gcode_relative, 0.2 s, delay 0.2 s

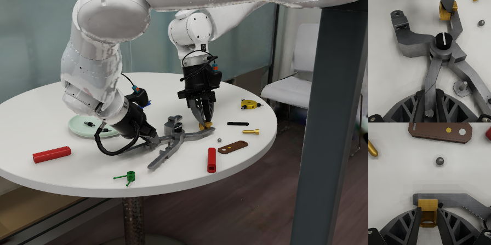R 357 -94 36, -26 5 -96, 18 98 0, 22. L 419 60 19, -13 -70 -71, -98 18 0, 12. Camera -180 770 465, 53 -75 -39, -82 -58 0

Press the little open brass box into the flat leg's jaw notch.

T1 G91 G1 X-0.5 Y-0.4 Z-2.8 A0.0 B0.0 C0.0 S0.0
T2 G91 G1 X0.0 Y0.0 Z0.0 A0.0 B0.0 C0.0 S0.0
